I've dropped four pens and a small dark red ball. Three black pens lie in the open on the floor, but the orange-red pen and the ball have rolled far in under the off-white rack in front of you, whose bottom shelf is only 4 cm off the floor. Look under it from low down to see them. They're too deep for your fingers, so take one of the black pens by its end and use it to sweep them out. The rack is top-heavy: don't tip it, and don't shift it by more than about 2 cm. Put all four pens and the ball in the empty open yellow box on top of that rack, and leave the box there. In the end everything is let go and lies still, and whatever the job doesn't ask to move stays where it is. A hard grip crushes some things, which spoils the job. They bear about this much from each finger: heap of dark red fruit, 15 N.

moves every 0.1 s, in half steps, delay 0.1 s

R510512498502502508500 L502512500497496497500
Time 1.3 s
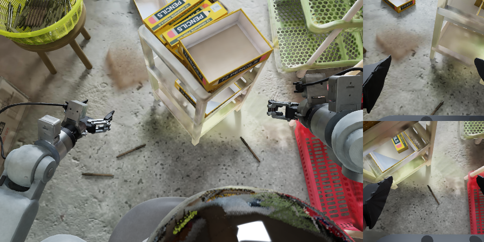C571 R565663325497581559600501504092e642595226 L435704335533559573592496462093e386658193

R517526494502506514500 L502522500495494495500
R527548483502510522500 L506552499488486485500e493500514
R530556482505512528500 L508576500481478476500e497510519
R534572473505514534500 L510592498477474475500
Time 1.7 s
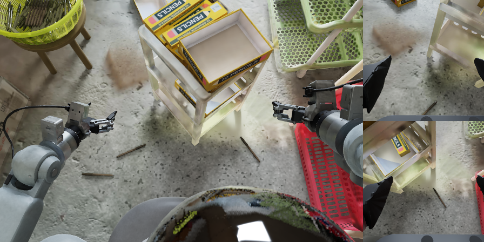C571 R570668324490578562599512500092e643606214 L436711335532561572594486470092e386660195

R536578470505514536500 L512588499476472471500
R537586468505514534500 L518582497476472469500e521538519
R538588470507512529500 L516576498474470470500e511526526
R533596467508510525500 L525570494474472472500
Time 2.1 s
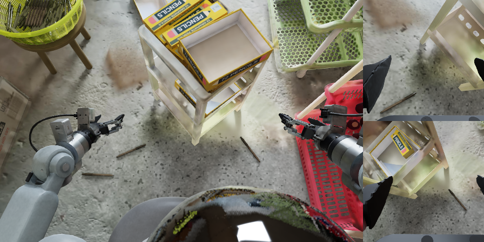C571 R577683319478569569593536494092e638625189 L440728335531567568592462495092e392668198

R532600465508510523500e462508423 L535562493476472471500
R529614460510506516500e475492451 L535560491476474469500e525532518
R528626456510502508500 L528558495476474469500e506516525
R517636454508496498460 L515562494474474472500
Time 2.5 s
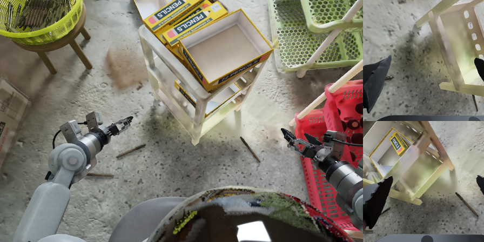C571 R582702314472558577588548496092e631629175 L446740333534571562580444521092e399676201

R514634459510492489460 L519562493474472470500
R503628464509488485460 L515562496474472470500e508516525
R502626468509486479463 L512558499474472470500e491506531
R496624478510480473476 L505562495472474472500
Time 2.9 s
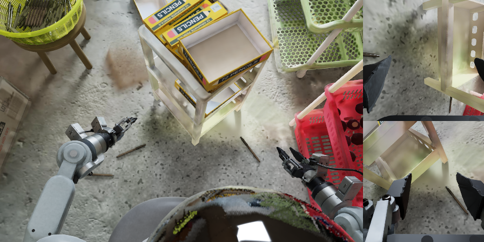C571 R583727307471553579591540507046e632633178 L451752333539574555558434548092e403681205

R493628481509478471487 L511562493472474472500
R494624491509478469500 L509562496472474470500e513516526
R497628497506478467500 L506560500474474470500e506512530
R501624510508476465500 L501564496472474472500
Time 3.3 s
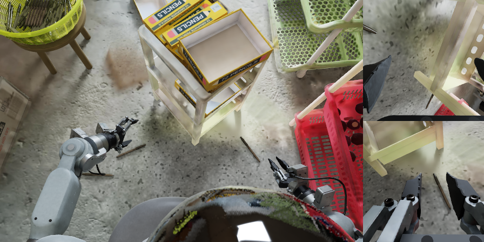C571 R580755304469555578595513528028e626651183 L453764333547574548528436571092e407686211

R506626515506476466500 L507564494472474472500
R511614518505478470500 L505564497472474472500
R516604521503480472500 L502564500472472470500e521518534
R518586520502484477500 L501564498470472471500e520516538
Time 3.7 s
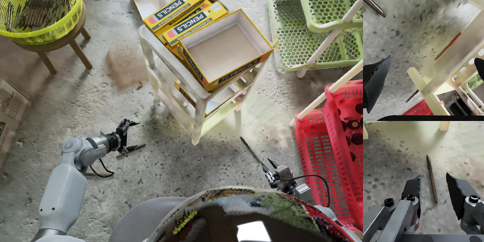C571 R581776307469558575590492543028e620665188 L456775332554572543503447585092e412689216

R518572520502488483500 L502568493470474473500
R514558515501492487500 L505564497475476473500
R511546510499494490500 L503562495476478477500
R505524505500496494500e499508521 L499554496479482481500
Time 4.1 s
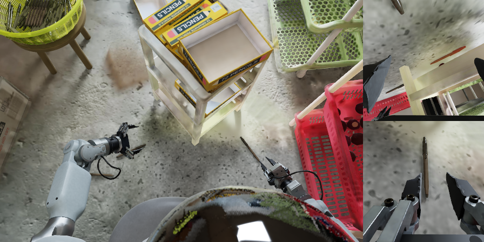C571 R583789310469561573584481551028e615674196 L457787332561568540478466591092e417693224

R502508501e503500512 L501546498481484482500
L498536499486488487500e541514531
L499530496489492490500e541514524
L500516500495494495500
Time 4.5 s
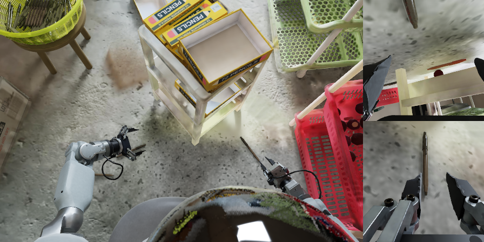C571 R583791311470561573583479552028e615675198 L457795332565566538467480592092e423695230

L498506500
hold
hold
R498520500500500500495
R496538501500500500495
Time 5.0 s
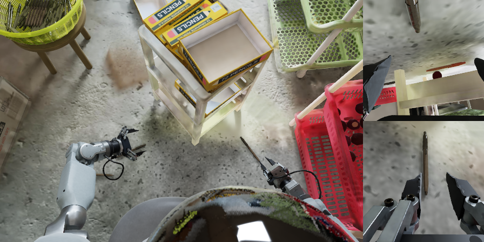C571 R584791311470561573583479552027e615675198 L457796332565566538465482592092e425696232

R490550502
R491550506498502500500
R494540510498502500495
R496530509500500500495
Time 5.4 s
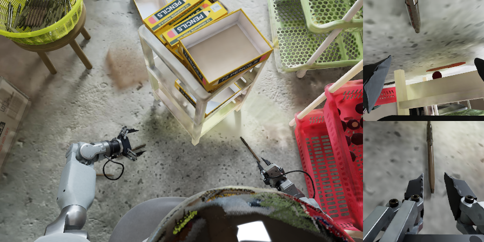C571 R582800312470561573583480551023e610681202 L457796332565566538465482592092e425696232

R499520504
R500516500
R498510499
R496504499
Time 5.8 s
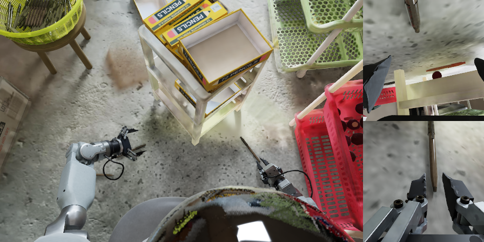C571 R582804313470561574584479551019e607683205 L457796332565566538465481592092e425696232

R496500499
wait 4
R498504499
R498506499
R500508500
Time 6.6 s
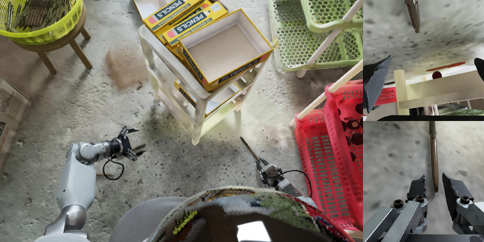C571 R582804313470561573583479551019e606684205 L457796332565566538465482592092e425696232

R502508501
R502508501
R502508500
R500508500
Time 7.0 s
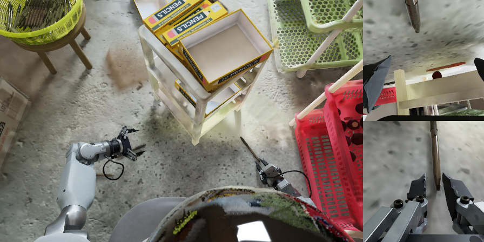C571 R582806313470561574583479551019e605684206 L457796332565566538465482592092e425696232

R500510498
R501512496
R502516493
R500500500500500500500
